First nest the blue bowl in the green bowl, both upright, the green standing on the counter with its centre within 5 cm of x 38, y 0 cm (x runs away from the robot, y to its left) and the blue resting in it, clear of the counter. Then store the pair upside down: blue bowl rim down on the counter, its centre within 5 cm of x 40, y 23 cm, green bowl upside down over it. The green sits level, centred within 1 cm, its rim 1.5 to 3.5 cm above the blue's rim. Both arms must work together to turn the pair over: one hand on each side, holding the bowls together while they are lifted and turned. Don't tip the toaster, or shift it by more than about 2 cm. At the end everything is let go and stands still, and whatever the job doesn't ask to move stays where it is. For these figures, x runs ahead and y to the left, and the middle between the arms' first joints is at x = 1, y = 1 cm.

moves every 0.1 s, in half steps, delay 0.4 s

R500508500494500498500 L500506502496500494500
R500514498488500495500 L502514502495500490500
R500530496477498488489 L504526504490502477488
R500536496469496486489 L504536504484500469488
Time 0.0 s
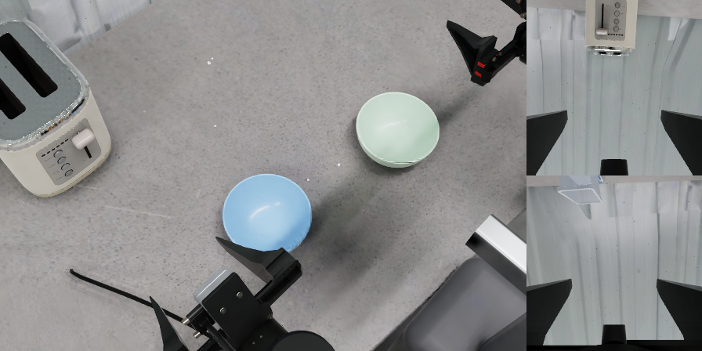C563 R571670398432514572427495432092 L482669306432515572428505431092

R498540494465496486484 L506544506481502463485
R497542492463496483490 L505548508481502461491
R499540492461496483486 L507548509481502461486
R498540494461496483490 L507546509483502461490
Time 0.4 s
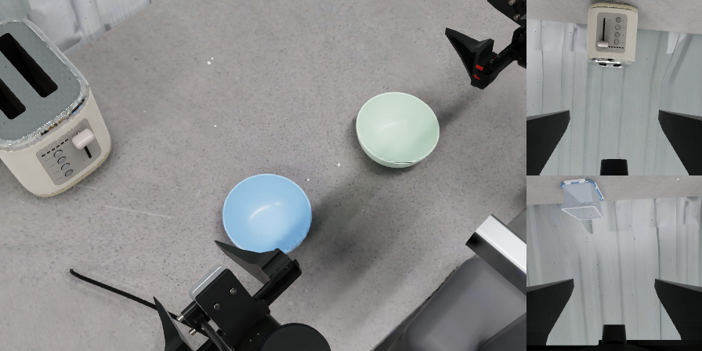C563 R571676397433526570426493433085 L482672306434525571429508430084

R496540494461496485485 L507544509483502461486
R496540494463496485490 L507544509483502461490
R496540494463498485486 L507546509481502461486
R496540496463498483490 L508546507481502461490
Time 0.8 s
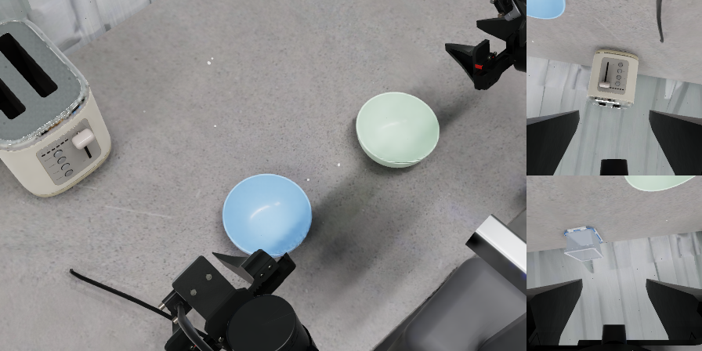C563 R571686396437551559426485434067 L483681307444550566431515429066

R496540496463496483487 L508546507483502461487
R496540496463496483492 L509546509483502461491
R496540496465496484494 L509544509483504463494
R498534498471496486500 L508538507484502469500
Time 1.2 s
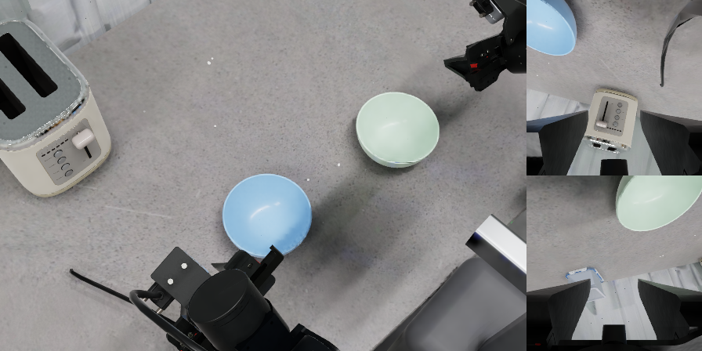C563 R572697394445573540424476439047 L484691308462573557436524427046

R498524500477496490500 L508530505488502475500
R496518500480496493500 L506524504489502479500
R496516498484496493500 L506520504491502481500
R496514498486498495500 L506518502493500483500
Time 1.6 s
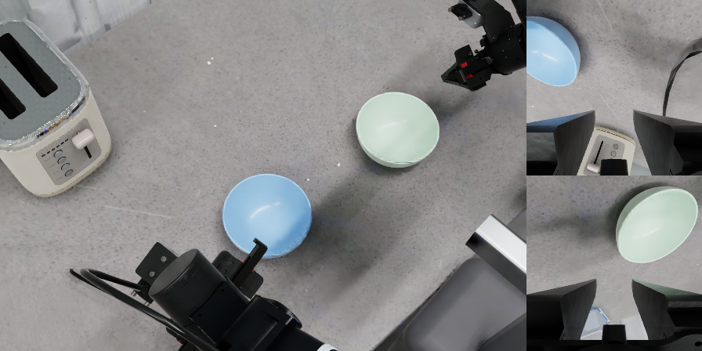C563 R572705393454586520422471445037 L485700309482586547442529424037

R496512500488498495500 L506518502495500486500
R496510500488498495500 L506516502495502486500
R498512500488498495500 L504514502495502486500
R498512500488496495500 L504514502493502487500
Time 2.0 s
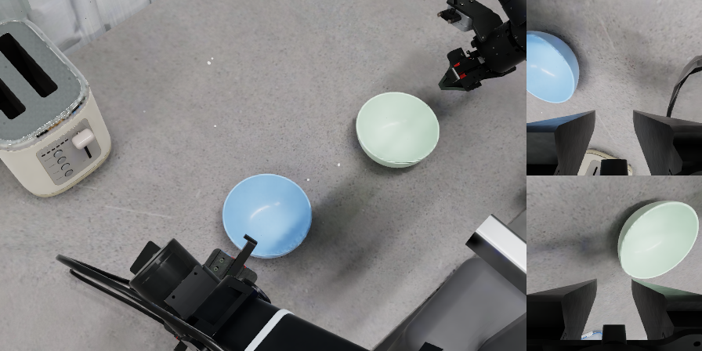C563 R572709392458590510421469447037 L486703310491590542445531423037

R498506500492496497500 L506510502495502492500
L506504500
R496496502 L504502500
R496496502
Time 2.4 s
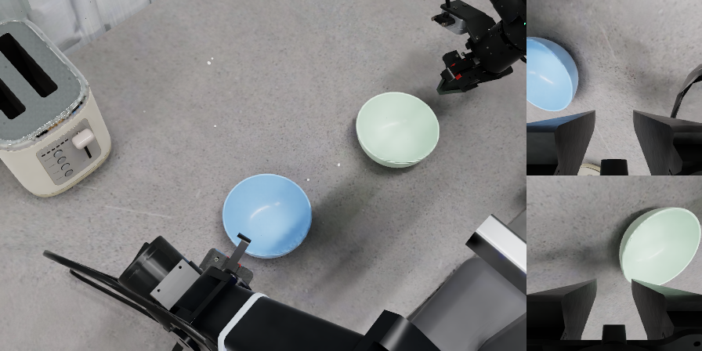C563 R572712392462592502420468449037 L486706310499592539447532421037

R496496502
hold
hold
hold
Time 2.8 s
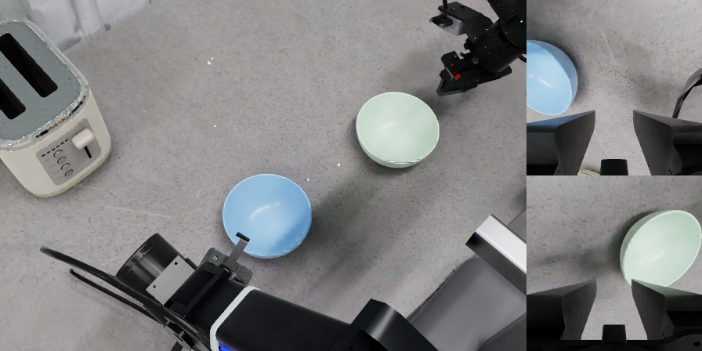C563 R572712392462592501420468449037 L486707310500593538447532421037

hold
hold
R496504494494500498500 L509506517498500494500
R493508489488500493500 L520514535495500490500
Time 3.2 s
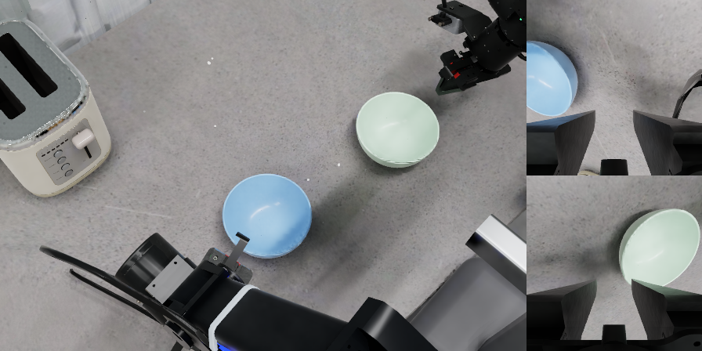C563 R572712392462592501420467449037 L486707310501593537448532421037

R491510483483500491500 L528522552493500485500
R491512481479502488500 L530524558491498483500
R491514479477502488500 L528526560489496483500
R487526479481502491500 L528534556489494483500
R485534479486502493500 L528544552489496485500
R491526489492502497500 L518532531495496492500
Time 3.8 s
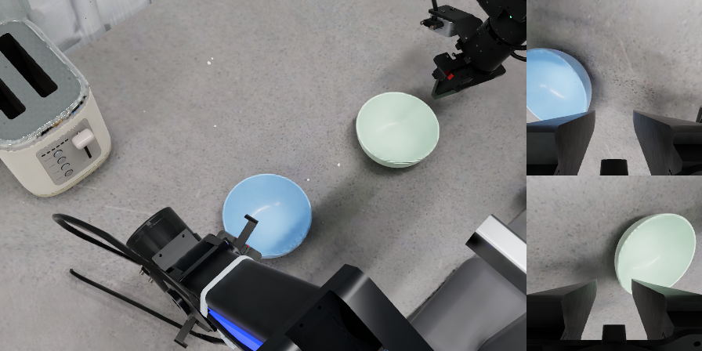C563 R570714390466594492420467451037 L492710319511594533448534422037

R490528495 L509534519
R488538495 L505544514
R488536493 L507542511
R492524495 L504528506
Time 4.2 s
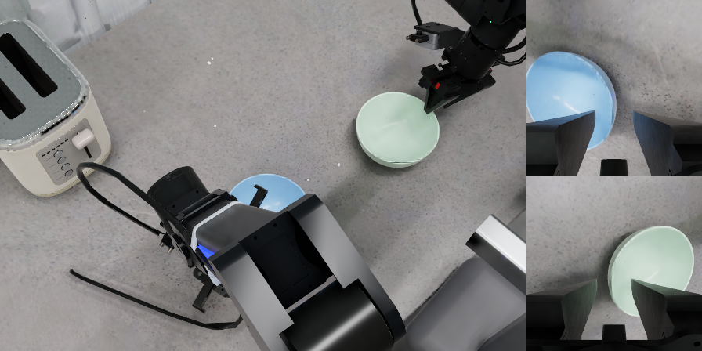C563 R568718386471594482418466454037 L496716328519594528451533419037

R496512500502502498463 L498514502498498502463
R502506498500502498463 L498508498498498500463
R504504498500502498478 L498506496498498500478
R506504498500502498494 L498504496498498500494
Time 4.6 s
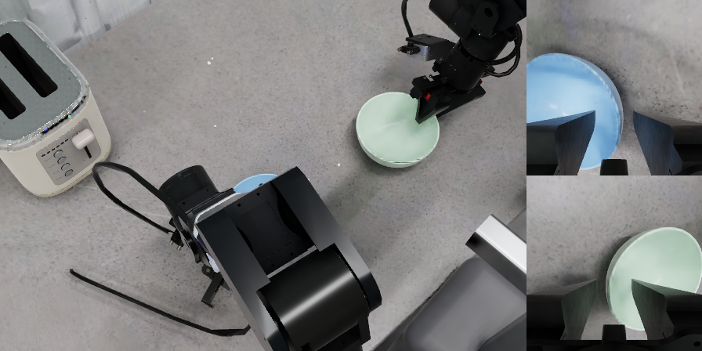C563 R566724385470594482418465454037 L498723331519594528452534419037

R506502498500502498494 L498502498498498500494
R504502498500502498494 L498502498498498500494
R504502498 L498502498
R504502498 L498502496
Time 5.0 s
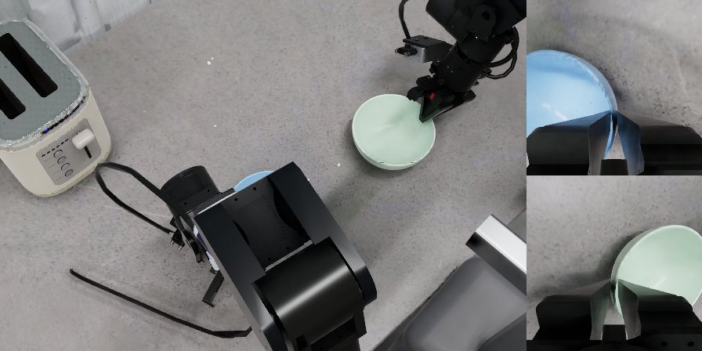C563 R565724385470594482419465454008 L498724331519594528452534419007

R504492498 L498492496
R504480498 L500480496
R509450493 L507450492
R509424487 L513424491
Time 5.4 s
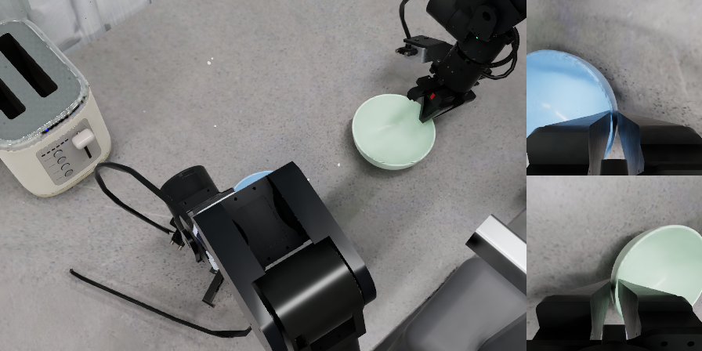C563 R565724385470594482418465454008 L498724331519594528453534419007

R509430487 L515430489
R509450487 L515450487
R505474490 L511476491
R498486498 L504490498
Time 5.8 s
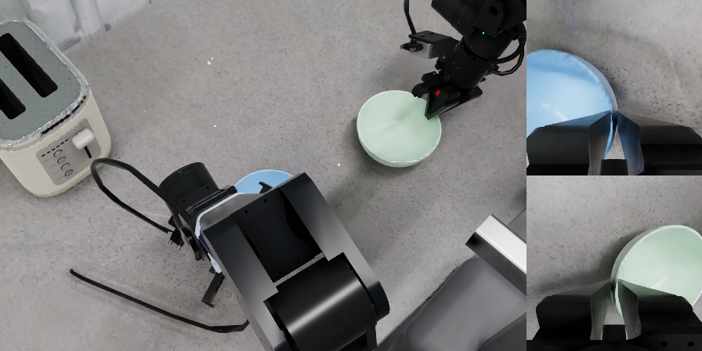C563 R567717384471594484418467454008 L498716330518594528453533418007

R496492502 L502496502
R494492504 L502496502
R494492506 L502496502
R494494506 L502496504
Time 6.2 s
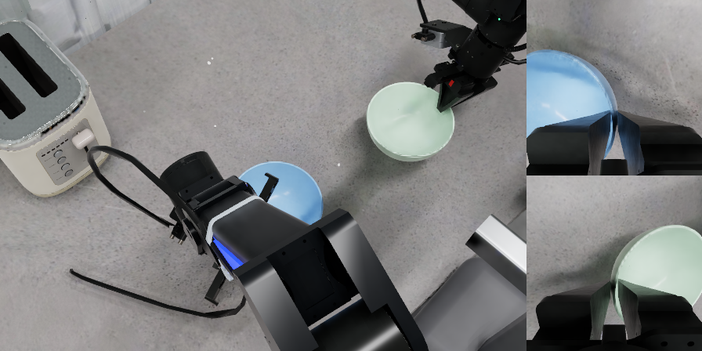C563 R569711382472594482417467454008 L500710328519594527453533418007

R494496502 L500498502
R496496500
R496496500
hold
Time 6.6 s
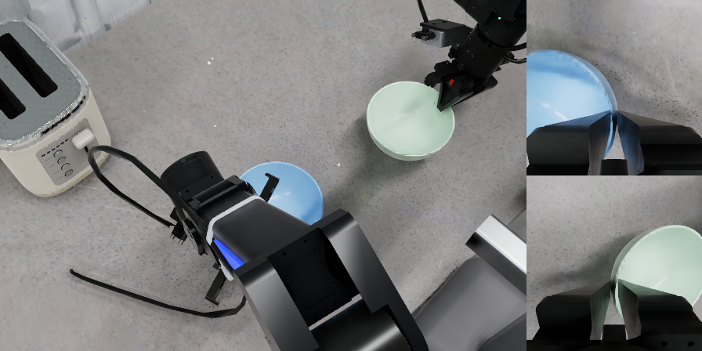C563 R569711383472594483417467454008 L500710328519594527453533418007

hold
hold
hold
R484502495 L502498500502498500494
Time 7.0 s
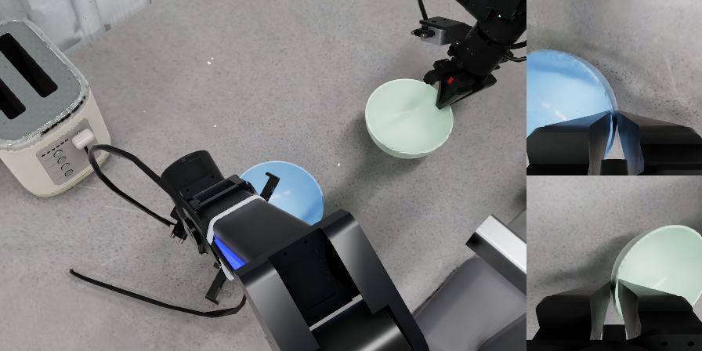C563 R568710383471594483418466454008 L500710328519594527453533418007

R468504492 L502496500
R447510488 L502498496500496500494
R433514489 L503498492500494500494
R428514491 L503498492500492500494
R428514491502506498494 L501498490500490500494
R428518491502506498494 L499498488498490500494
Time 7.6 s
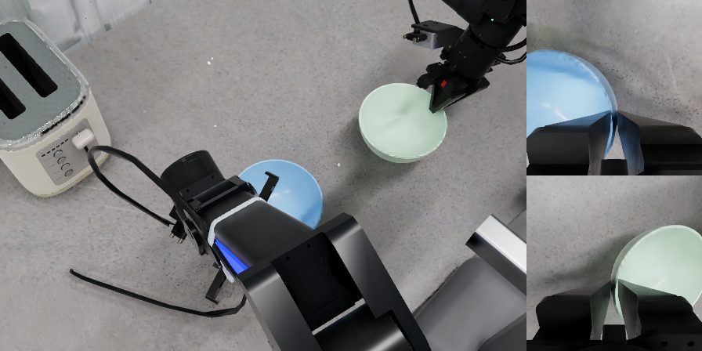C563 R563711381471594481419466453008 L500709329518594528454534418007

R429518489502506498494 L497498486498490502494
R454514497502506498494 L497498490498492502494
R452514497 L497500486498490500494
R442518494 L495498482498488500494
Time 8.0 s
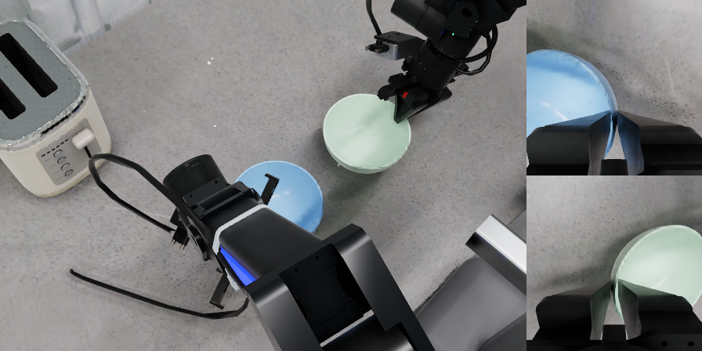C563 R551713378471594481419466453008 L501708327517594530458534416007

R427520487 L494496477498488500494
R452514495 L495498484498492502494
R456520497 L492500475498488500494
R448528494 L486498467498484500494
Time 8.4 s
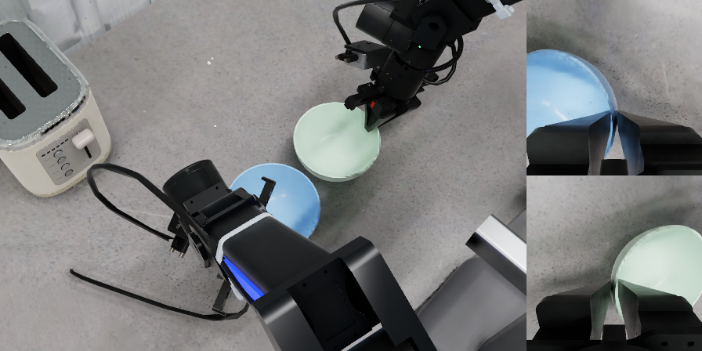C563 R539716375472594481418466453008 L500708325515594530463534413007

R458536495 L481498459498480500494
R480536501 L479498456498482500494
R495528508 L481500459498484500494
R497520508 L482500465500488500494
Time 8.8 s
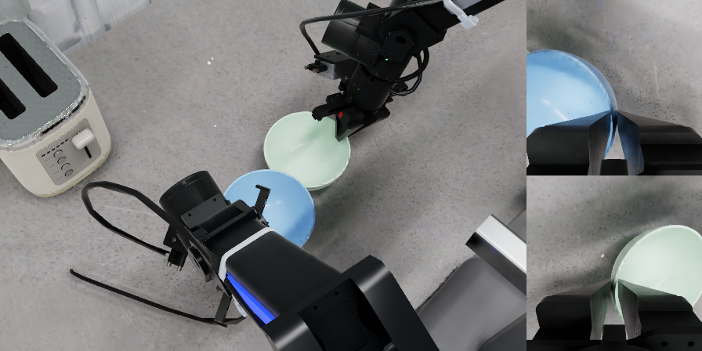C563 R528720373472594481418467453008 L498707321512594531470534411007

R500512506504504500528 L488500471500492500494
R502508506502504500528 L492502477500494500494
R506500506502502498520 L497502486
R510492507 L499502492
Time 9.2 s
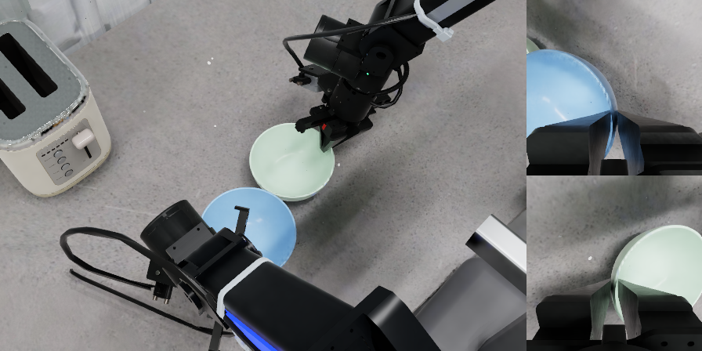C563 R526724372472594481418466454008 L494706314509594532480533408007

R519470513
R525454520
R528452526502502498512
R528464524502502496512
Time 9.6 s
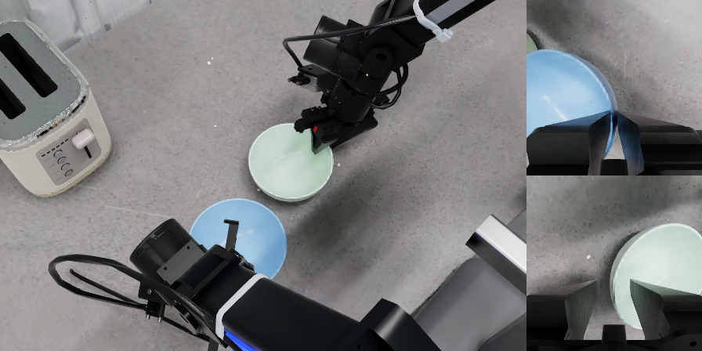C563 R525723372471594481418466454034 L492706311507594533484533407007

R525472522502500496507
R519478517
R515482515
R513486513
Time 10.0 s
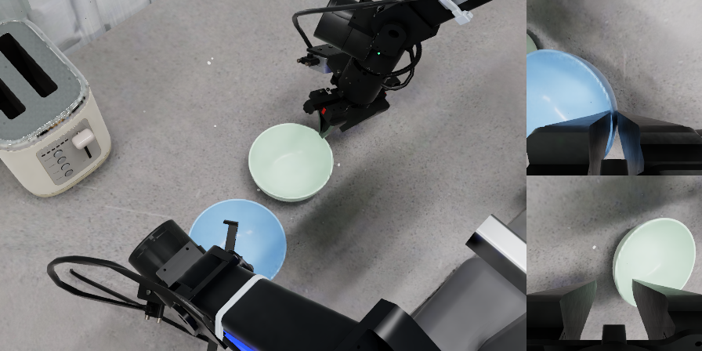C563 R528715375470594482418465454042 L492706311507594533484534407007

R511488513502502498505
R511490513502502498505
R511490513
R511490513
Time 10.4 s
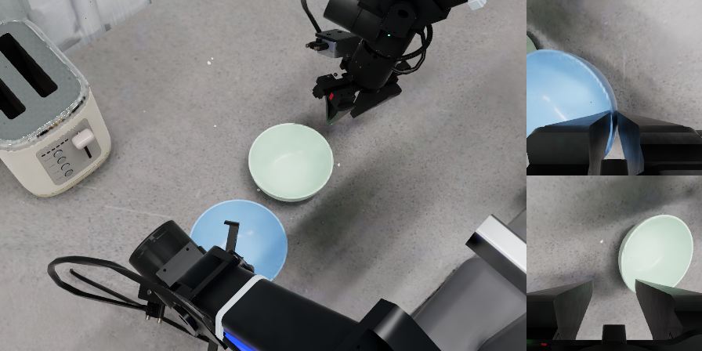C563 R531710378471594482418466454045 L492706310508594533484533407007

R509492513
R505498508
R504502506
R502502504
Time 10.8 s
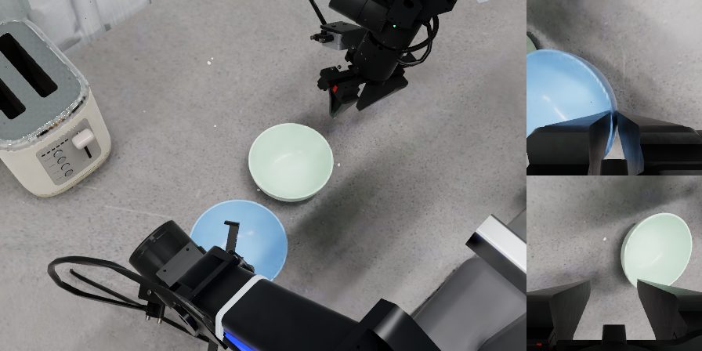C563 R533708379471594482418466454050 L492706310508594533484533407007

R502502504
R502502504
R504502504
R502502504
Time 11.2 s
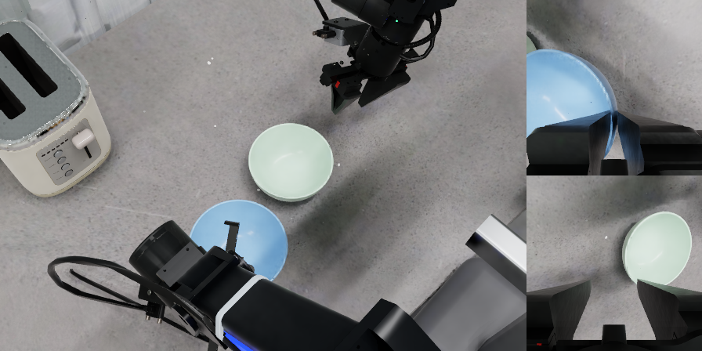C563 R533707380471594482418466454050 L492706310508594533484533407007

R502502504
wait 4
L503500516500502500494
L508500531500504500494
L512500555500508500494
L511498571500510502494
L511500571500510502494
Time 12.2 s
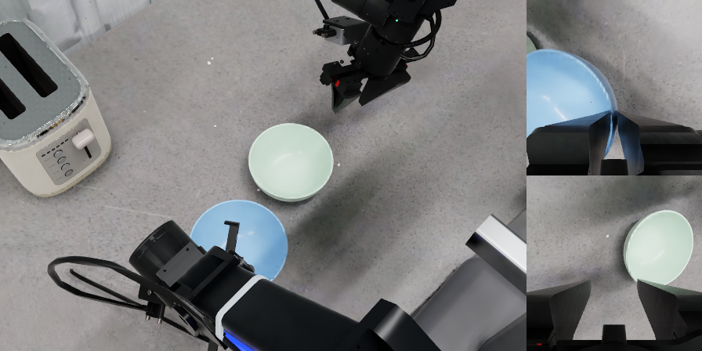C563 R533707381471594483418467454050 L493706311508594532483533407007

L513500571500510502494
L515504571500510502494
L515504577500512502494
L507502549500506502494
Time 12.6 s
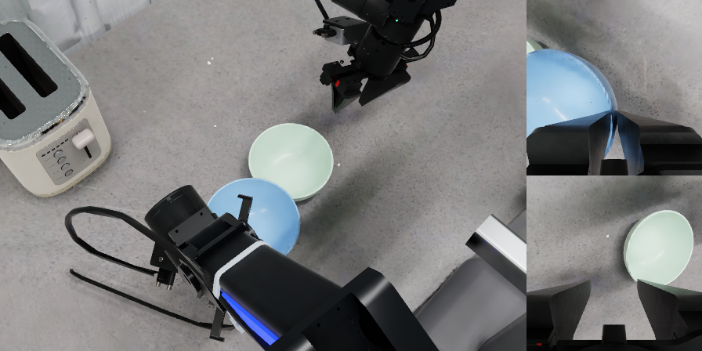C563 R533707381471594483418467454050 L496706322512594532475534409007

L509504549500510504494
L514508557500516502494
L519510571500520502494
L518514563500524502494
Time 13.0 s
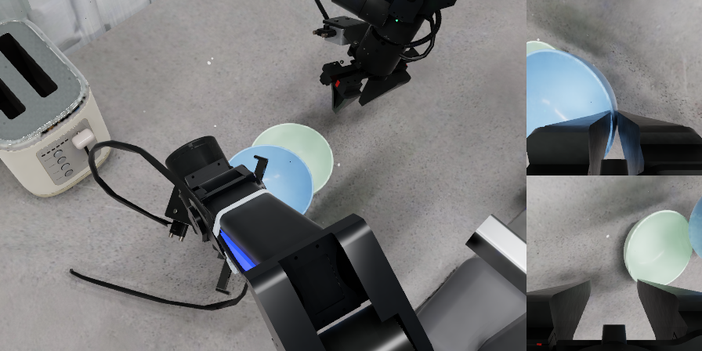C563 R533707381471594483418467454050 L500707335515594531468534412007

L518518553500526502494
L513518537500524500494
L510522525500518500494
L507526515500514500494
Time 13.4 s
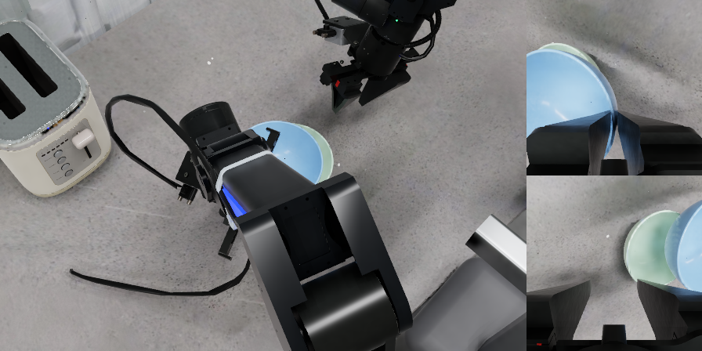C563 R533707381471594483418467454050 L502709346517594529458533416007

L505522508500510500494
L501518508
L499516508
L500518506
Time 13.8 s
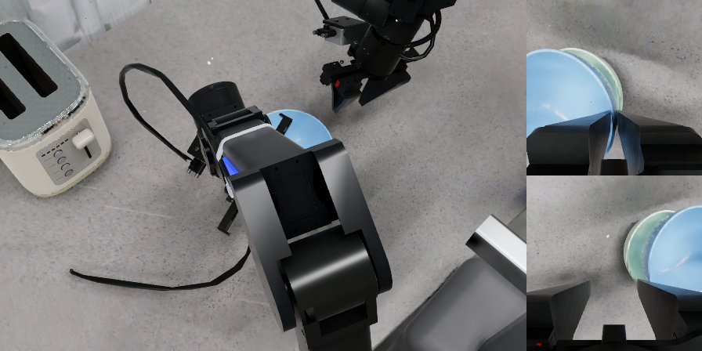C563 R533707381471594483418467454050 L504713351521594526448533421007

L500514504
L500514502
L500514500
L500510500498500502516
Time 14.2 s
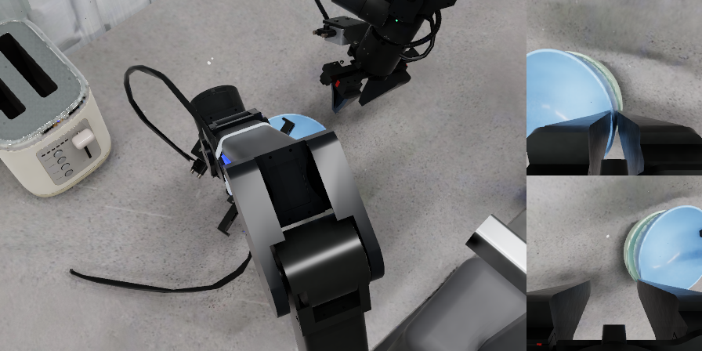C563 R533707381471594483418467454050 L504716352521594526446534423007

L500506500498500502516
L500506500498500502512
L498506498
L498506498
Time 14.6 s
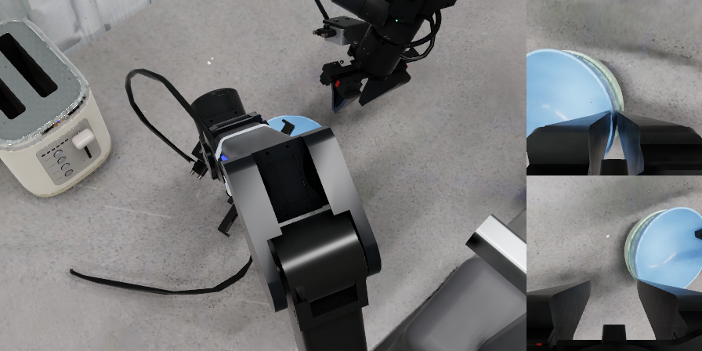C563 R533707381471594483418467454050 L505717352521594526446534423008

hold
hold
L500496500500498500522
L500490500500498500522
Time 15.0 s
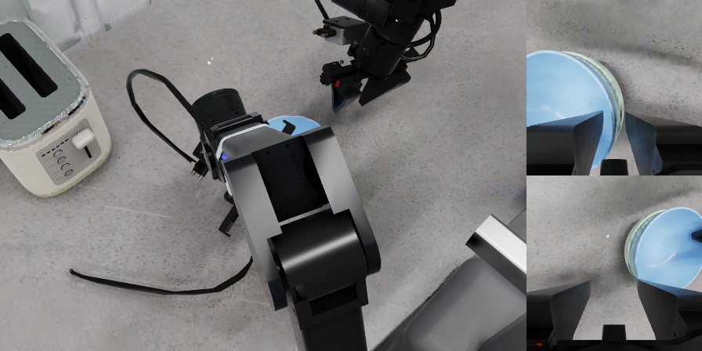C563 R533707381471594483418467454050 L505717352522594526446534423021

L500492500500500500513
L500494500
L500496500
hold
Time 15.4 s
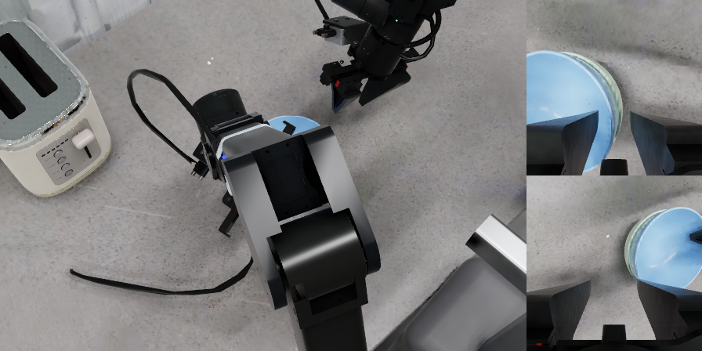C563 R533707381471594483418467454050 L505717352521594526446533423042

hold
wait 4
R496504496498498504500
R495510492493496508500
R485524483489492517500
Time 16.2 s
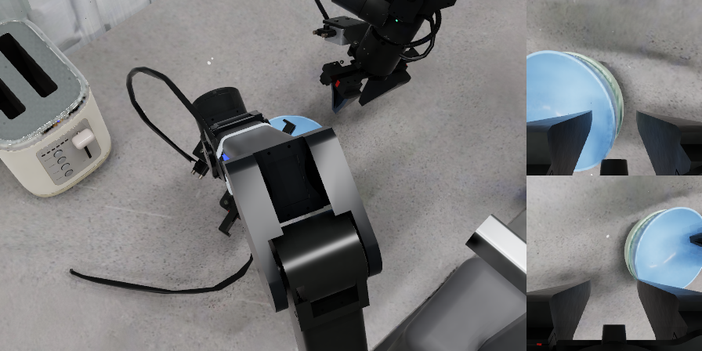C563 R533707381471594483418467454050 L505717352521594526446533423043

R480532477484490525500
R474538472484488527500
R470536474484488527500
R468538476489492519500 L500508502504500496500
R469538478493496512500 L502514506509500493500
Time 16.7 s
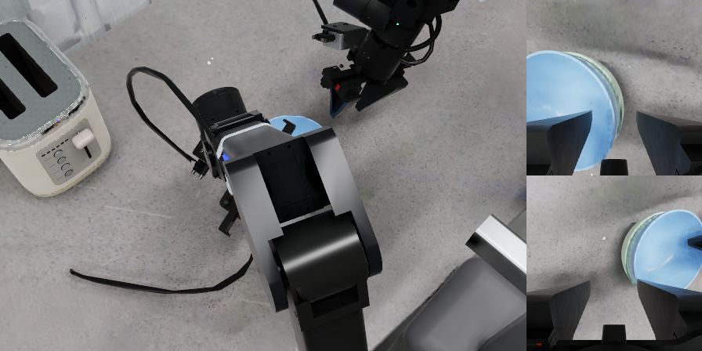C563 R532710379466592478421460454050 L505717352521594526446533423043

R471538478497498508500 L505528510519500487507
R475536478 L511540511525500482507
R481526485 L511534513521502485505
R487516489 L507520513517502489500
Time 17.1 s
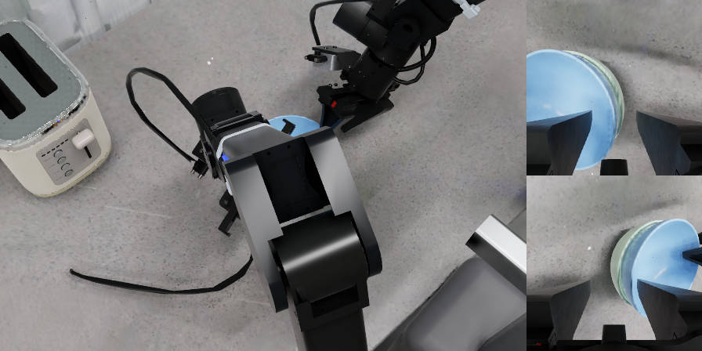C563 R528718375457585469429447454050 L505717352522594527446535423043

R492506495498500500460 L503508510510502495460
R494502498500500500460 L502504502504502496460
R498500496500500500464 L502502500502502498462
R504504498500502498476 L504502500502502498479
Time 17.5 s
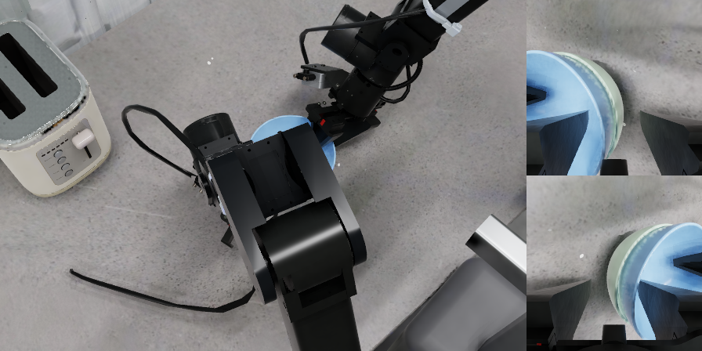C563 R524725372455584468431445453050 L506723354530587539451549428051

R504504498500502498476 L504502500502502498479
R504504496500502498476 L504502500502502498479
R504504498 L504502500
R504502498 L504502500
